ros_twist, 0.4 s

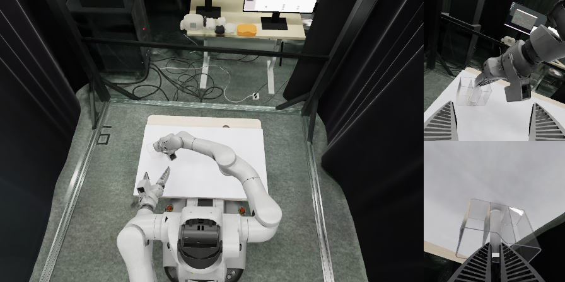R 576 296 101, 43 38 -82, -65 76 1, 12. L 352 252 223, 93 -1 -38, 11 -94 32, 119. Camera -199 -25 1470, 51 0 -86, 3 -100 2

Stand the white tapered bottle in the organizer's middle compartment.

right_twist: {linear: {x: 0.000, y: -0.001, z: 0.000}, angular: {x: 0.00, y: 0.00, z: 0.00}}
right_gripper: {position: 0.000}
left_twist: {linear: {x: 0.000, y: 0.000, z: 0.000}, angular: {x: 0.00, y: 0.00, z: 0.00}}
left_gripper: {position: 0.119}
